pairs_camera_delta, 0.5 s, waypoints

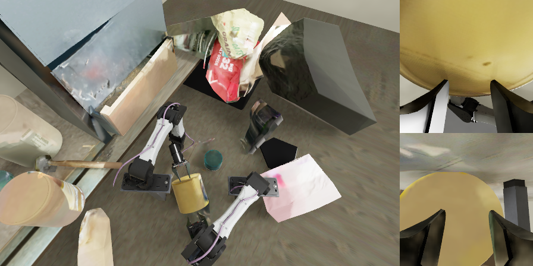R -32 467 1058, -27 -6 96, -91 35 -23, 52. L -85 246 1059, 33 95 -2, 94 -32 15, 49. Camera 1234, -1 -46 -89

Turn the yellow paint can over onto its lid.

R: position x=-4 y=-34 z=+55 rotation rx=+2.2 ry=+1.7 rz=+0.1 grip=+1 | L: position x=-8 y=+6 z=+5 rotation rx=-1.6 ry=-0.2 rz=+1.1 grip=-1
